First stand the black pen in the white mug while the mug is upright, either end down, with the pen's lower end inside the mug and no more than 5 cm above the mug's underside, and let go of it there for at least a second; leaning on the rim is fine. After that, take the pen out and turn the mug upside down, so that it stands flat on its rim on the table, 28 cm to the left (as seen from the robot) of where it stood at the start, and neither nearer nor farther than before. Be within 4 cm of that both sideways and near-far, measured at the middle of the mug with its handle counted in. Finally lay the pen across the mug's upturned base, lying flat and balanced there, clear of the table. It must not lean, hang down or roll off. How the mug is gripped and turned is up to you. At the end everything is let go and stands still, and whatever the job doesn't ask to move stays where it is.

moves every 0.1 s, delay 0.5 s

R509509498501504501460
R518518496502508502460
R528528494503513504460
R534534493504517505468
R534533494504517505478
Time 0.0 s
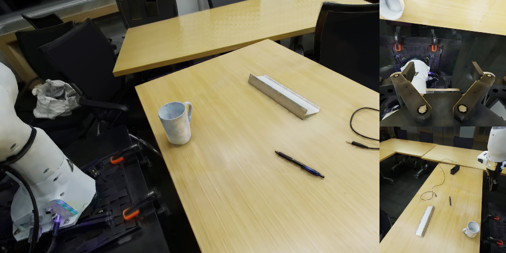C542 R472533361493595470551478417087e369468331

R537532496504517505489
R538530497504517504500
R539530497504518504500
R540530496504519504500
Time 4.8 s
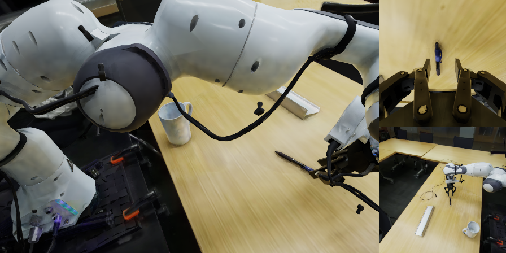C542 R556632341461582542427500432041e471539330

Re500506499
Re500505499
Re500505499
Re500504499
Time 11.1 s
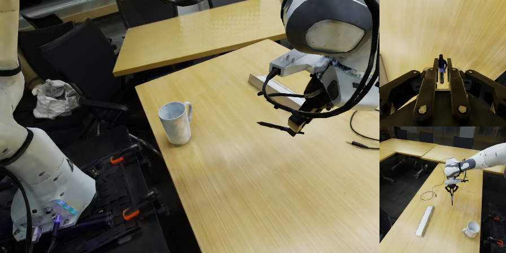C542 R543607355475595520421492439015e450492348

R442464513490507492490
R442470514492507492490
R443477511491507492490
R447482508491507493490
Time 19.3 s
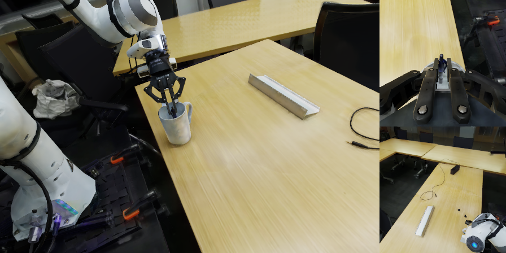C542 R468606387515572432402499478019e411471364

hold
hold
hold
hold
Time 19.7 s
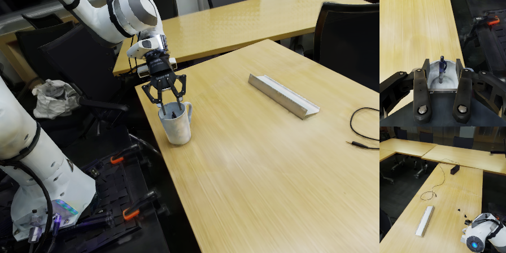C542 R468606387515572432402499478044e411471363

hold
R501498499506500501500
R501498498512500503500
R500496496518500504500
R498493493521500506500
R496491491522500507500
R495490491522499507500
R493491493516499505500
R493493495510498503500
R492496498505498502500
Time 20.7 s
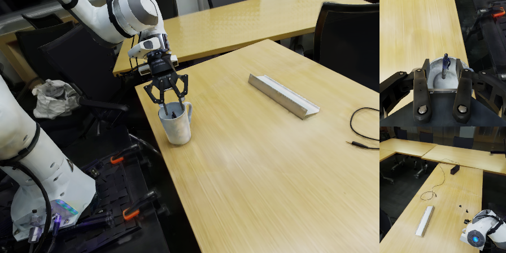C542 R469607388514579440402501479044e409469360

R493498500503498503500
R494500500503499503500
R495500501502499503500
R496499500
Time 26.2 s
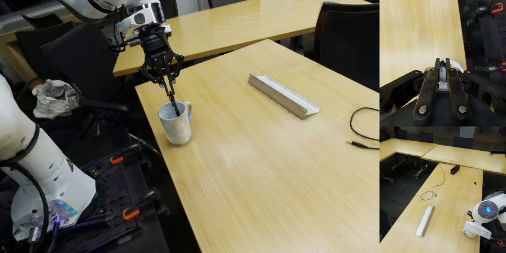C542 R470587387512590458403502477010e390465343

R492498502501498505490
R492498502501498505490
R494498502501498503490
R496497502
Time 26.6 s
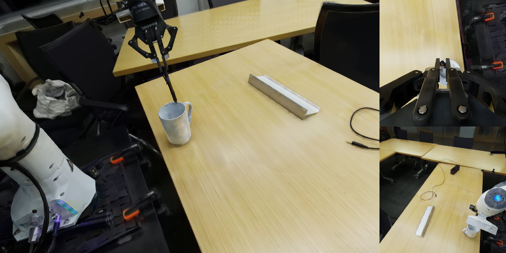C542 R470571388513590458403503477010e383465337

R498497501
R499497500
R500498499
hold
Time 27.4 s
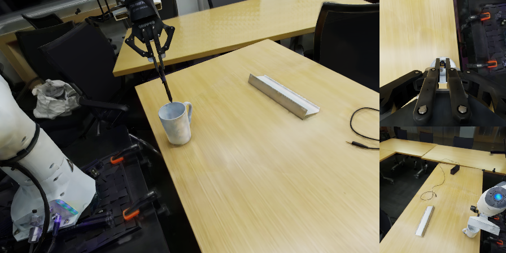C542 R467571389510591459403500475010e382465337

R504502499504500501490
R509504499508501503490
R516506500515501504490
R523507500520500504490
R527508500523500504490
R528508498525500504490
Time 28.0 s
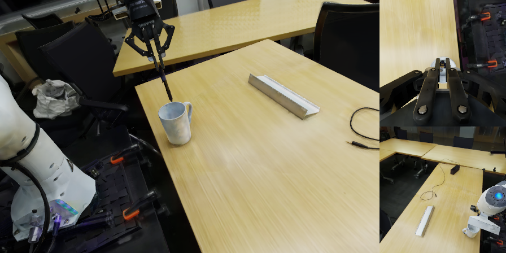C542 R467570389510591460403500475010e382465336

R528509498525501504490
R528509498525501504490
R528510499525501504490
R529510500525501504490
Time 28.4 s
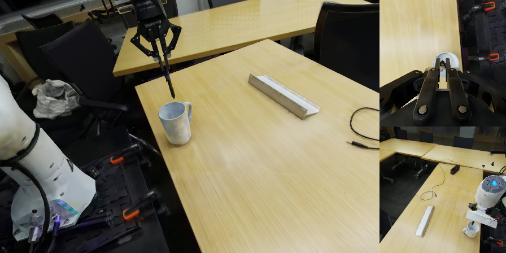C542 R471571389505596472403498476010e383465334

R530517500524501504490
R532525500523501505490
R532536501521501504490
R532545501518501504490
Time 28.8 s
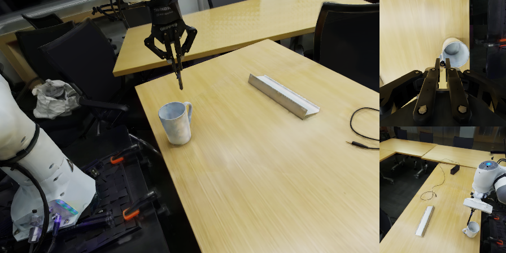C542 R479573389499600499403498476010e384465331

R529543500513501503490
R528546499510501503490
R529547500509501503490
R531551499510501503490
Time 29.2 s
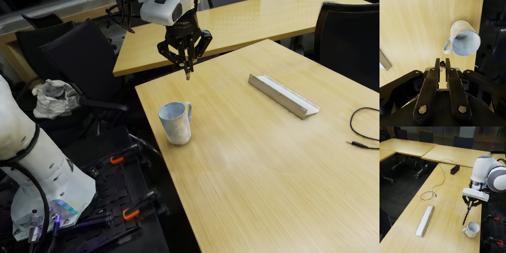C542 R486575389493596527403500476010e389465330

R526541497506501502490
R524544496506500503490
R524545497507500504490
R525549496510500504490
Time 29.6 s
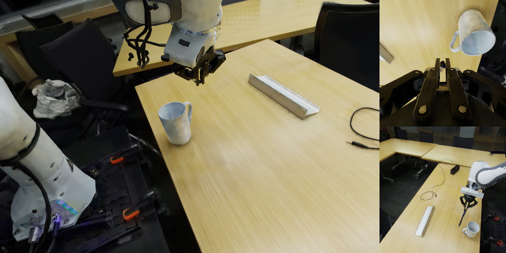C542 R491584389490589544403500477010e398465334

R522541493506500504490
R522545492507500505490
R522547494508500505490
R523552496511501505490
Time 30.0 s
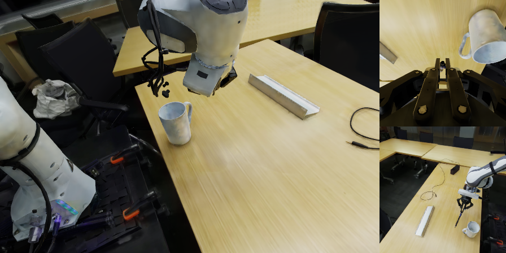C542 R497596390489582556403502477010e412468345

R518545495507500505490
R517549495506500505490
R516549497507500505490
R515548498507500505490
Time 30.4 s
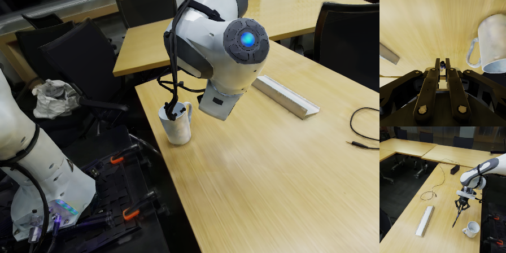C542 R502605390487576563403502478010e423472352

R510540497505500505490
R508538496503500505490
R506534497502500504490
R504531498502500504490
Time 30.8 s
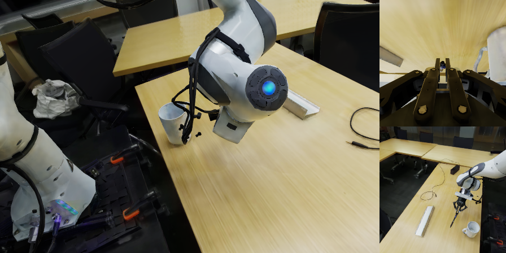C542 R507615389486569571402503478010e436481356

R503529498502501504490
R501526498501501504490
R500524497500501504490
R499522497500501503490
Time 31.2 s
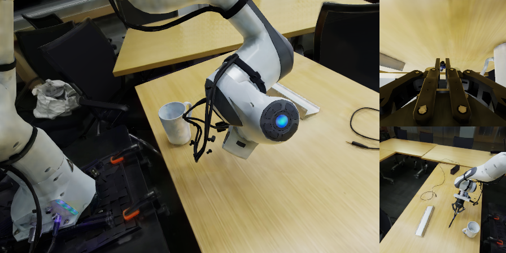C542 R510625389484563576402502478010e447490358

R498521497500501503490
R497522497500501503490
R497522497500501504490
R497520497499501504490
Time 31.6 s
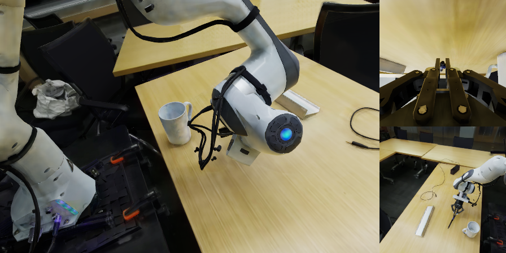C542 R512630389484561577402502478010e451494358

R497517497499501503490
R497515497499501503490
R497513496500501503490
R497513496499501503490
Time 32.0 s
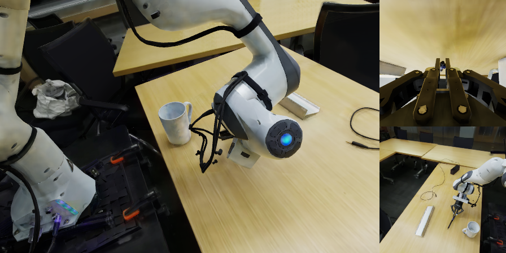C542 R512632389484561577402503478010e452496359

R497513496499501503490
R497512496499501503490
R498509497
R500505498
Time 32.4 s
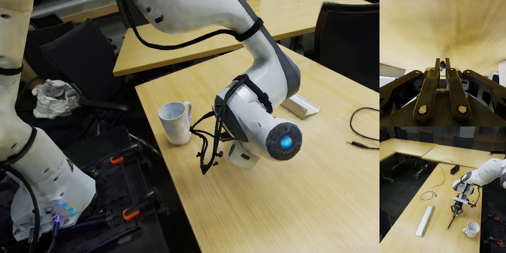C542 R512634390484561577403502478010e453498359

hold
hold
hold
hold
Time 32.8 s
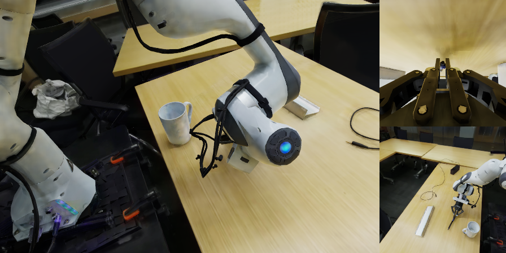C542 R511636389483561578402501479010e454499358

R498499500
R498499500
R498499500
R498498500
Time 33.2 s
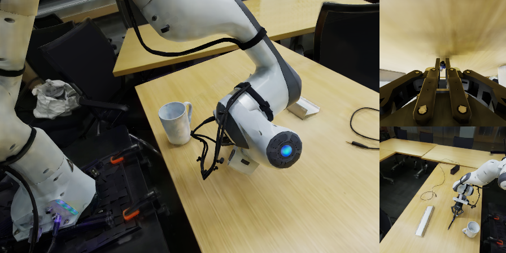C542 R512637389483561578402501479010e455500358

R498498500
R498498500
R499498500500500500526
R499498500500500500526
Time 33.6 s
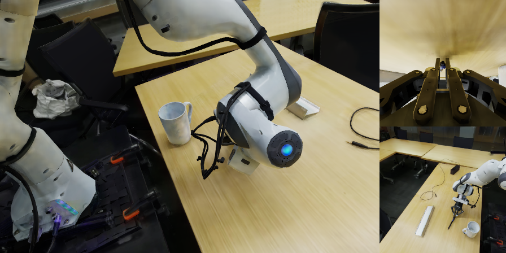C542 R512637389483561578402500479010e455500358

R499499500500500500526
R499499500500500500516
R499499500500500500506
hold
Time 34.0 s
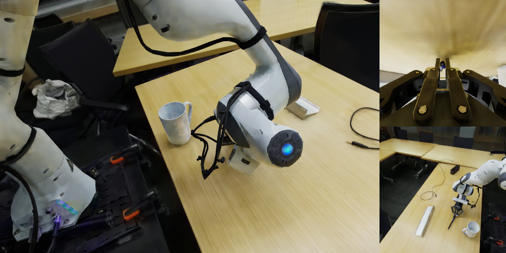C542 R512637388483561577402499479010e455500358

hold
hold
hold
hold
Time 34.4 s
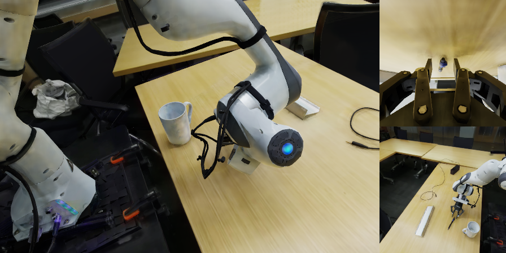C542 R512637389483561577402499479036e455500358

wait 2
R499487500
R499474500
R492461499503498501540
R484452497506497502540
R471454495510494504540
R461461493513493505539
R464473493512493505529
R461481492514492504519
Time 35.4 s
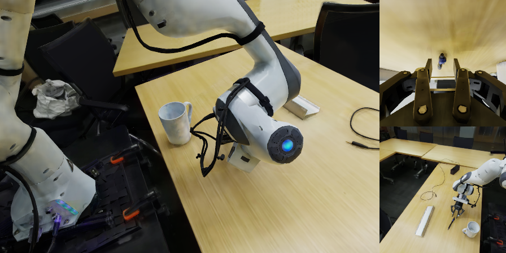C542 R511634389482561577402499478037e453498357

R459485492516491504509
R459487492517491503500
R458489492517490504500
R457491492518490504500
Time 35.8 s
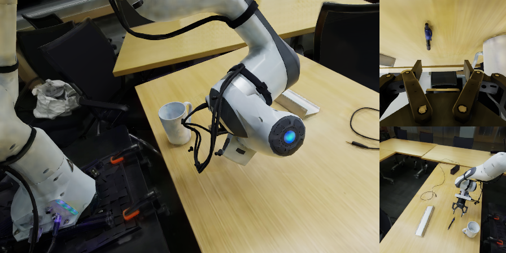C542 R504622388475555580404497472073e449491354

R462493494517491503500
R465503496516492503500
R469509499514493502500
R475512500512494502500
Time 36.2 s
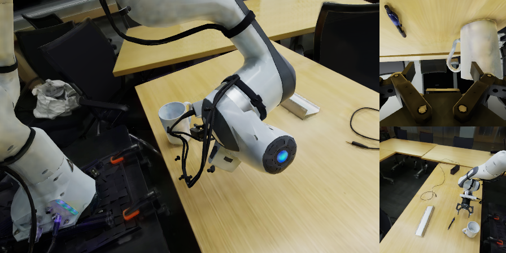C542 R492618386466545583406495465087e448490351

R484516503510496501500
R491518504508497500500
R496517504507498499500
R501515503506499499500
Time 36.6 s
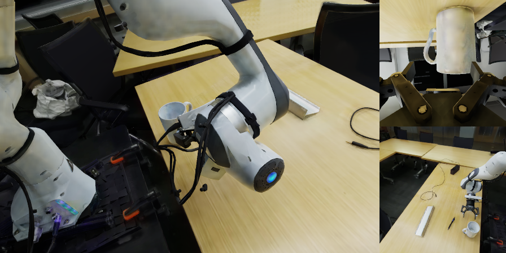C542 R479615384457532584410496456087e450491349

R504514502506500499500
R506513502505501499500
R506513502505501498500
R507514503505501498500
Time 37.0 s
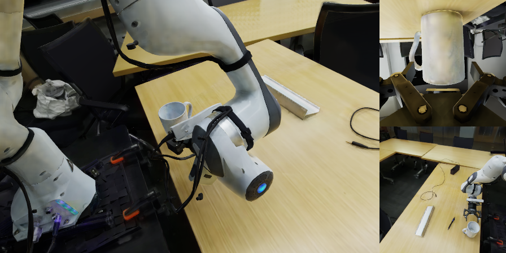C542 R471618385452525584413496451087e453495349

R507514503505501498500
R509512503505502498500
R510510502505502498500
R510508502505502498500
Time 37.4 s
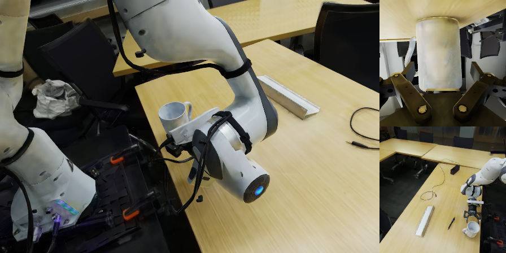C542 R468622386450523583414496449087e455498350

R511507501504503498500
R511506501504503498500
R511506501504503498500
R509505501504502498500
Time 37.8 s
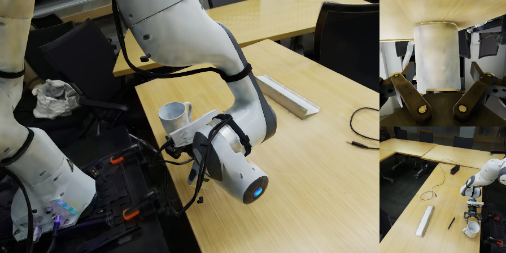C542 R467624387449523583415496448087e457499350

R505504501503501499500
R502501501
hold
R500498501
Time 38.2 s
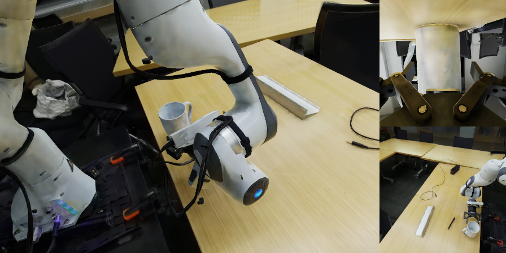C542 R468624387450522583414497449087e457500350

R500497501
R499498500
R499498500
R499498500
